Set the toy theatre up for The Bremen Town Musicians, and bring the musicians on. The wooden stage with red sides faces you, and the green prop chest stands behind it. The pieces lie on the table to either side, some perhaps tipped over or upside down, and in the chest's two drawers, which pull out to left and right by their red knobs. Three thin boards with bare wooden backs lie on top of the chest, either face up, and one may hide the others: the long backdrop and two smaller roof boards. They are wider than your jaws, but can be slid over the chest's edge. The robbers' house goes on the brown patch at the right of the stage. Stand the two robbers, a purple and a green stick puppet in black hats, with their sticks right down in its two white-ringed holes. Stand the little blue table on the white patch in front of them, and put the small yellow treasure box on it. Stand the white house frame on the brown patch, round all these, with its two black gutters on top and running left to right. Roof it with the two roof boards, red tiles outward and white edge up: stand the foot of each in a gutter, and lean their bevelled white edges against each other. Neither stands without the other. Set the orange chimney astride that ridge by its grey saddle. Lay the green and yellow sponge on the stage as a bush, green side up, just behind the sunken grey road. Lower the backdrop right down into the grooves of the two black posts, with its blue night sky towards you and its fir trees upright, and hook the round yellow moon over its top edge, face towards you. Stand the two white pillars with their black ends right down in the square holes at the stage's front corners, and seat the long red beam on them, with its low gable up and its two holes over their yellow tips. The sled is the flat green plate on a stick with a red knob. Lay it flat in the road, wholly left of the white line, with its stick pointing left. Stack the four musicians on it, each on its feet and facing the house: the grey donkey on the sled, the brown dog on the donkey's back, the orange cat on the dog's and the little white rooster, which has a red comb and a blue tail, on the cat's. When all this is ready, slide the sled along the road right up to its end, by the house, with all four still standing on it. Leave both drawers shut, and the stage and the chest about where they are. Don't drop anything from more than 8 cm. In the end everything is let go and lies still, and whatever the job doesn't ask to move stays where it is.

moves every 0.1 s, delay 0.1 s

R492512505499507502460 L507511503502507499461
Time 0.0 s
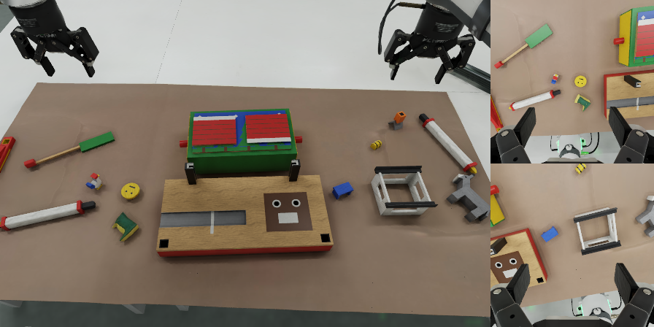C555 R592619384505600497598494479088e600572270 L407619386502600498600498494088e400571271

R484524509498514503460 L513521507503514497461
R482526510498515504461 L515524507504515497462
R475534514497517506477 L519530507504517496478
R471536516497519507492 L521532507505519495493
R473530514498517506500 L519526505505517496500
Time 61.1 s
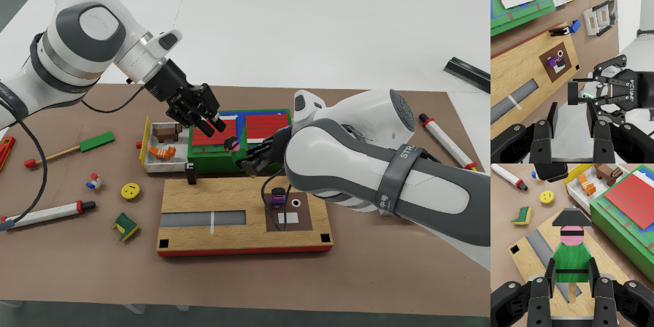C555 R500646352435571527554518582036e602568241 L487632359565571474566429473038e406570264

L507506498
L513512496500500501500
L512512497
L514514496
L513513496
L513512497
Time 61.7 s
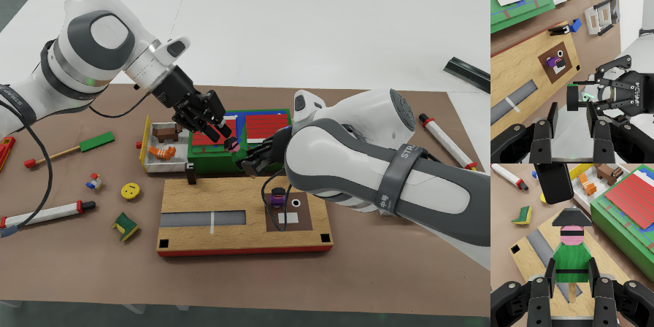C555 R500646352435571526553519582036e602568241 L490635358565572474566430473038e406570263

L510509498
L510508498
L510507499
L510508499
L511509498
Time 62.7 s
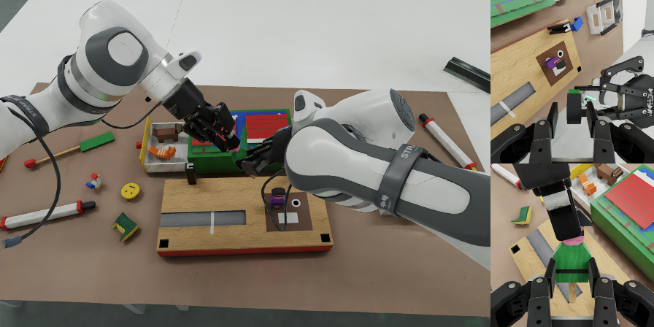C555 R500646352435571526553519582036e602568241 L494640355565572474567430473038e407570263

L506502502
L505501502
L503501502
L501500502
L500498503
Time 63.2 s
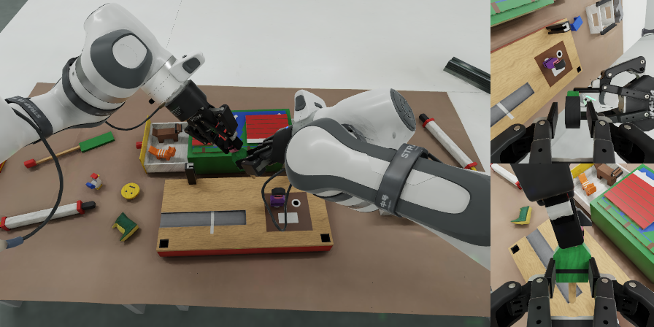C555 R500646352435571526553519582036e602568241 L496641355565572474566430473038e407571264

L500497502
L501497502
L501498500
hold
hold
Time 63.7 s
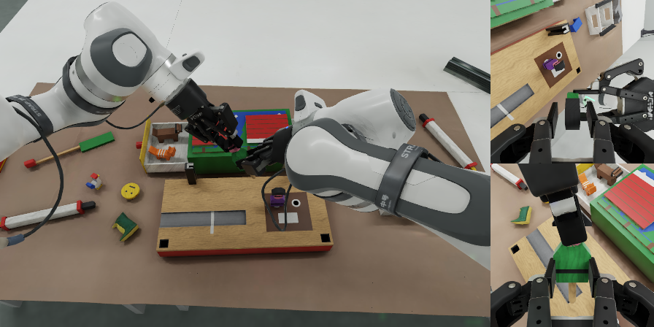C555 R500646352435571526553519582036e602568241 L496641356565571474566430473038e407571264

L499500499500500500462
L499500499500500500462
L499500499500500500464
L499500499500500500480
L499500499500500500484
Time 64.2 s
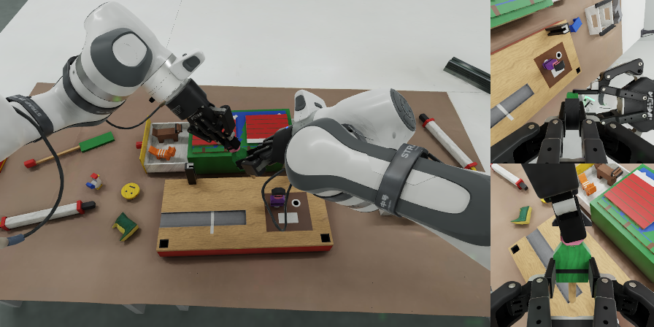C555 R500646352435571526553519582036e602568241 L496641356565571474566430473017e407571264

L499500499500500500484
L499500499500500500484
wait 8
R500499500500500500516
R500499500500500500516
R500499500500500500516
R500499500500500500511
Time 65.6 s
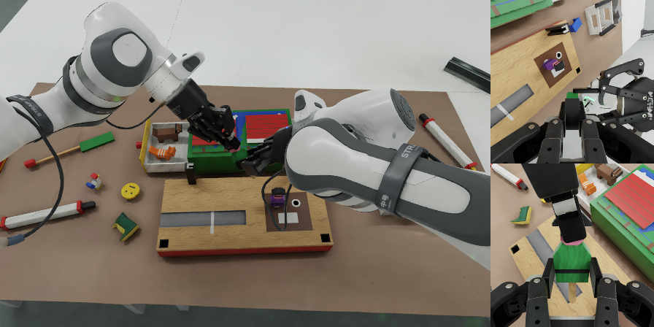C555 R500646352435571526553519582046e602568241 L496641356565571474566430473017e407571264

hold
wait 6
R507493497
R515484494
R525474491
R533467488
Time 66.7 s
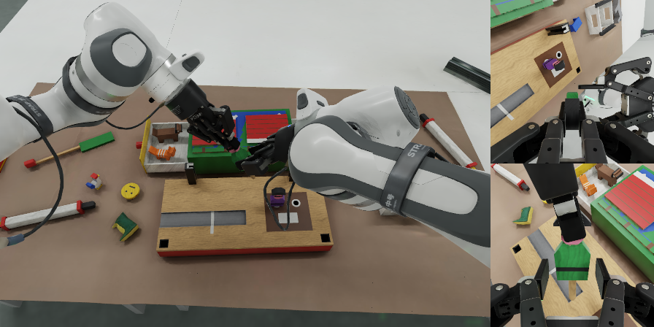C555 R501644351434570526553519583052e603569239 L496641356565571474566430473017e407571265

R530474488
R534476486
R536478485500502498500
R531485487499502497500
R537496496496507494500 L510500499504505501490
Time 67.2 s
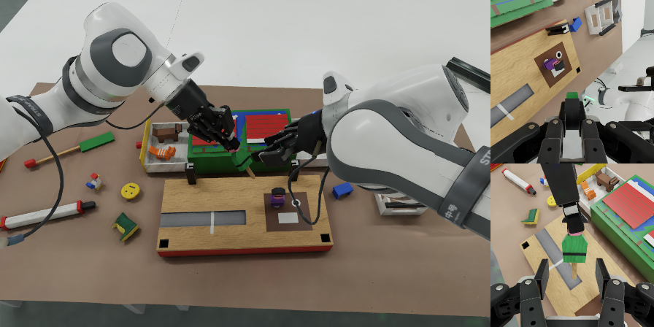C555 R510631348433569526552519584052e608570229 L496641356565571474566430473016e407571264

R543507504493512491500 L520500498508510503490
R542514508492513490500 L525500498509511504490
R545517512490515489500 L530501501512513505490
R546517513490516488500 L534502505514514506490
R541514512491515489500 L532503508512513505490
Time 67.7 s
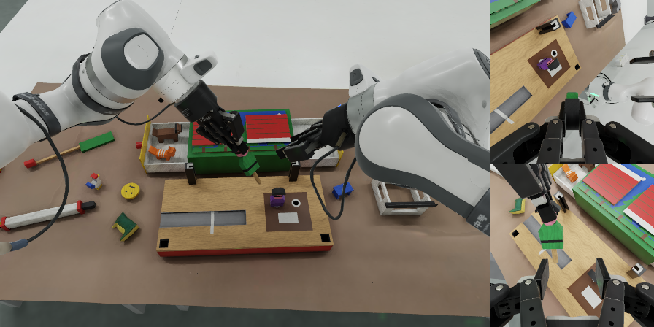C555 R524632349442577527562521575052e608572223 L501640352561575473563434460016e408571264

R541511513491515489500 L535504510512514505490
R542509514490516489500 L537505512513515505490
R538508514491514490500 L535506514512514504490
R540509516491515489500 L538506514512515504490
R542510518490516488500 L540505514513515504490
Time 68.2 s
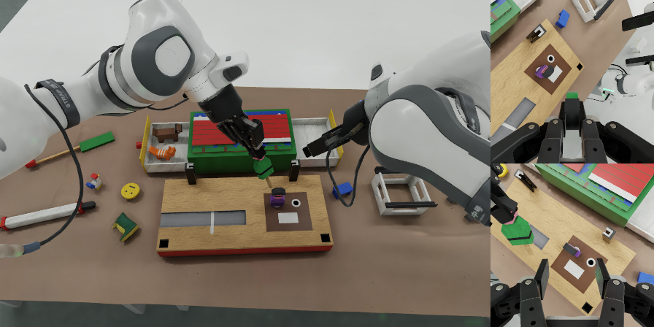C555 R539636352456586525577522560052e604572223 L510640350552582475558445440016e410571267

R537511518491514489500 L537504514511514504490
R538512521490515489500 L537508514512514503490
R539513523489516488500 L536513514513515503490
R535513522490514489500 L532514514512513503490
R537512524490515489500 L531519513512514503490
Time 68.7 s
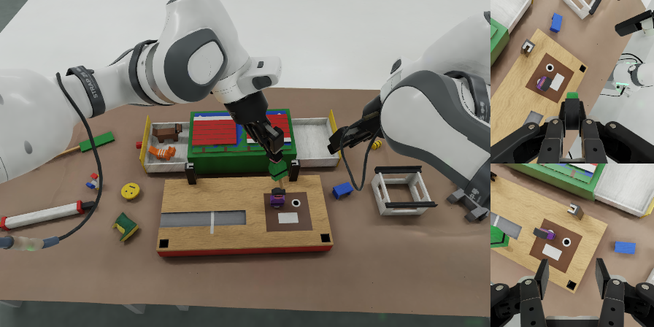C555 R554639355470593521588518544052e600571225 L519642349544587479549457424016e413573272

R540513524489515488500 L530523513513515503490
R536512522490514489500 L527522513512513503490
R538512524490515489500 L528526513512514503490
R540512525489515488500 L528528512513515503490
R537511523490514489500 L526526513512513502490
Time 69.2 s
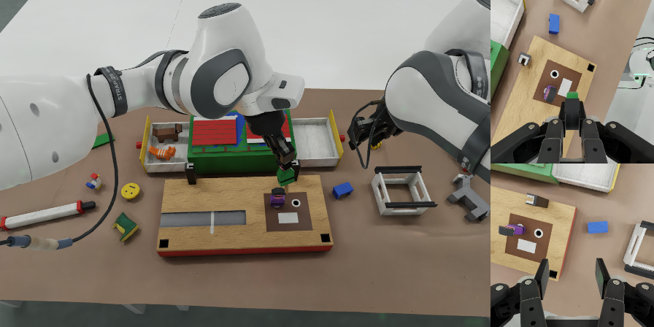C555 R568642360484598513596512526052e598570233 L525649349536592484536471412016e415575276

R539512524490515488500 L527528512512514502490
R541513525490515488500 L527530511513515503490
R538512523491514488500 L525529511512514503490
R525509520493510492500 L527532509513514502490
R514506516496506494500 L527532509513514502490
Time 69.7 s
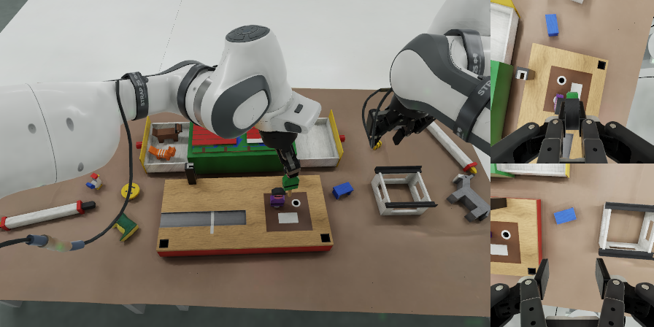C555 R582645364496600502600504509052e597568243 L530658350530595491521484404016e418577280

R506504512498503496500 L525531508513513502490
R504503509499502496500 L522529507510510501490
R504502507500501496500 L519526507507508500490
R504503507500501496500 L516523508506505500490
R503503507500501497500 L514520509505504500490
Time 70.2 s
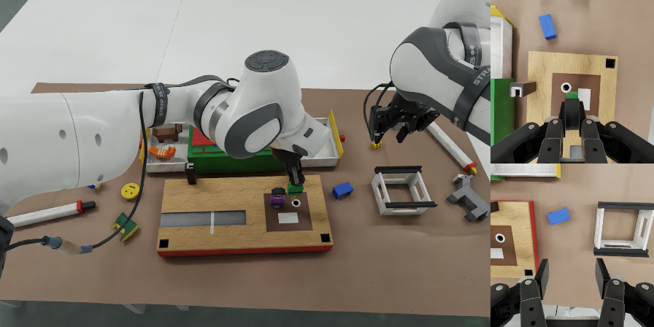C555 R584645366498600500600502506052e597568247 L533666350527596497509495401016e421579283

R501503506 L515518508505503500490
R500503505 L515516507504503499490
R499502503 L515516507504503499490
L515517507504503499490
L514514507504502499490
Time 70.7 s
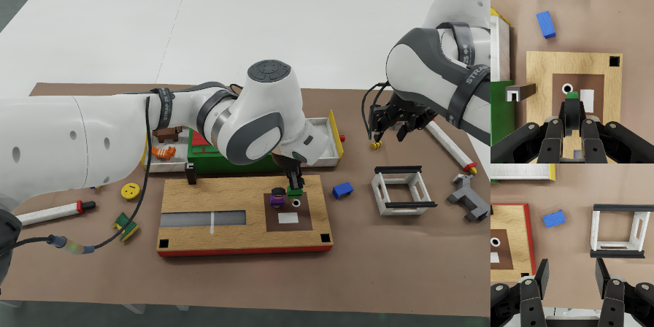C555 R585647368500600499600500505052e597568250 L534670350526597498506497400016e421579284

R499498499 L515512507504502499490
R499499499 L514509507504502499490
L514508507503502499490
L514507507503501499490
R501499498 L513507507503501499490
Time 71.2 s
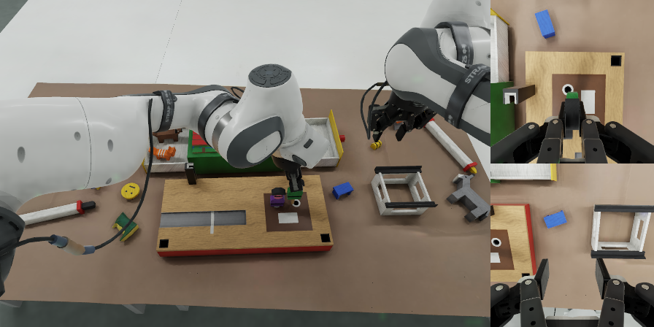C555 R584646368500600500600500505052e597568250 L534672350526597499505498400016e422580285

R501499499 L513507506
R501499499 L510505505
R501499498 L507501504
L504498504
L501496503
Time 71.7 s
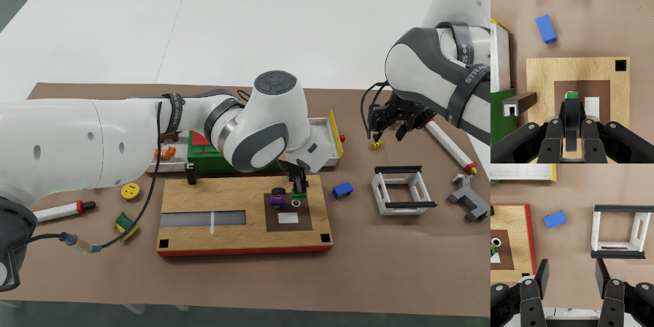C555 R584646368500600500600500505052e597568250 L537675351527596501503500400016e423581287

L499497501
L498498499
R501501498 L497499497
R501502498 L497500497
R501502498 L497500497
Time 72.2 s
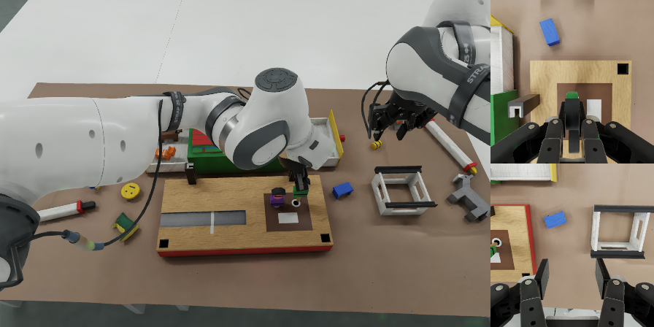C555 R584646368500600500600500505052e597568249 L538674352527596501504500400016e424582287

R500502499 L497500497
L497500498
L497499498
L498499498
L498499499
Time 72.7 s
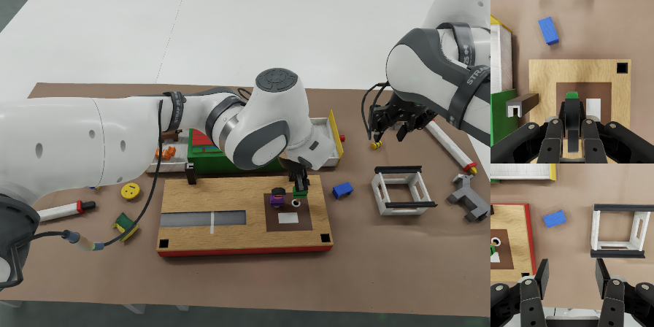C555 R585646368500600500600500505052e597568249 L538674352527596501504500400016e424582287

L498499499
L498499499
L498499499501500502490
L498500499
L499502499
L500503499
L500505500
L499507501
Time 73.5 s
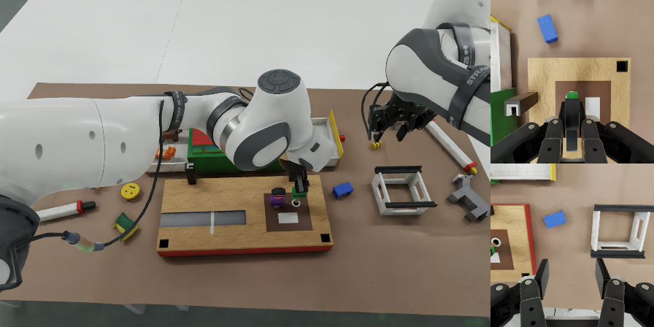C555 R585646368500600500600500505052e597568249 L537674351525597502504500400016e424582287

L499509501
L499510501
L500511502
L501510502
L502508503
L502507503
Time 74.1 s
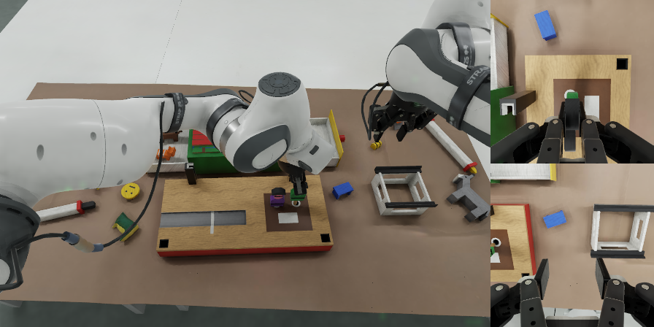C555 R585646368500600500600500505052e597568249 L537676351524597501504500400016e424582287

L503506504
L503506504
L503506504
L503506504
L504505503
L503505502
L503505501
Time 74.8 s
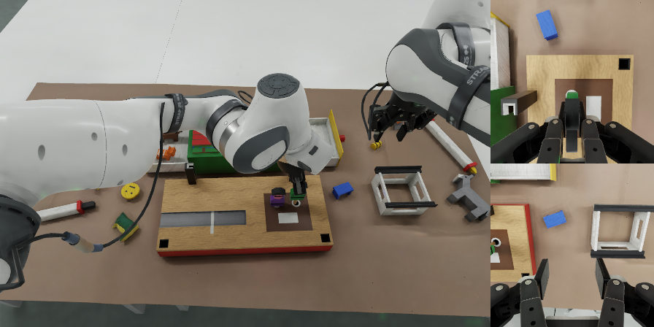C555 R585646368500600500600500505052e597568249 L537676351525597502504501400016e424582287

L502504500
hold
hold
L500497500
L500496500
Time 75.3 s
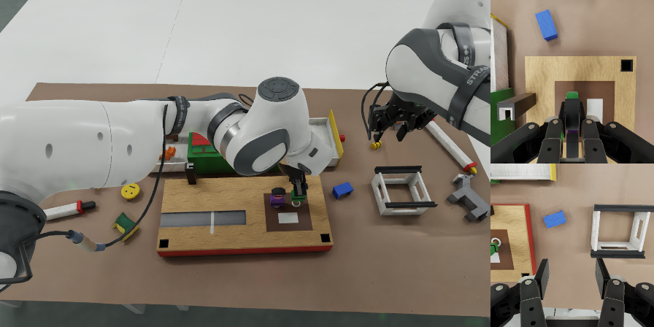C555 R585646368500600500600500505052e597568249 L537678352525597502504501400016e424582288

L500496500
L500496500
L500496500
L499496500
L499497499
L499498499
L498498499
L498503499
L498508499
L498508499
L498512499
L498515499
L498517499
L499519500
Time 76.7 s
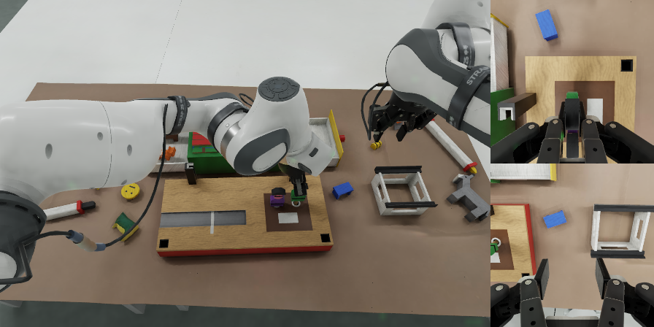C555 R585646368500600500600500505052e597568249 L537678352525597502504501400016e425583288

L499521500
L500522500
L500519500
L501515500
L501512500
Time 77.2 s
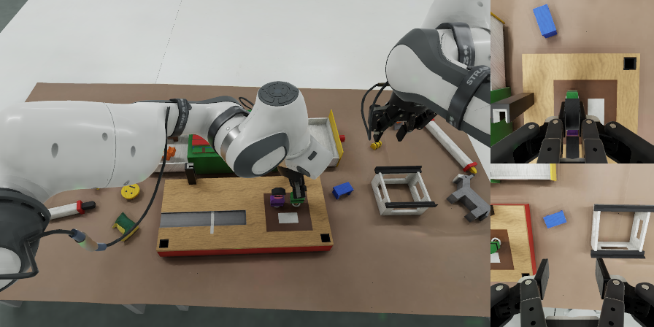C555 R585646368500600500600500505052e597568249 L537681352524597502504501400016e425583289

L501511500
L501511500
L501511500
L501509500
L501507500
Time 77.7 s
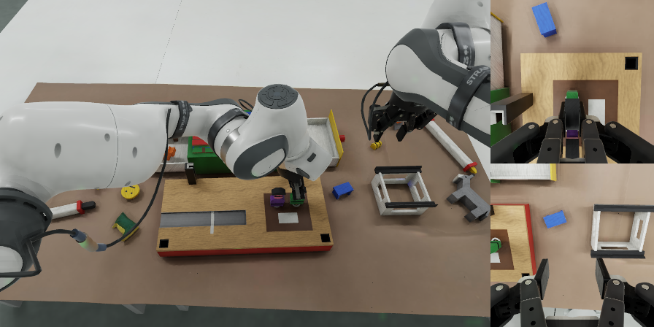C555 R585646368500600500600500505052e597568249 L537683352525597502504501400016e425583289

L501503500
hold
hold
hold
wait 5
R500500500500500500526 L501499500500500501518
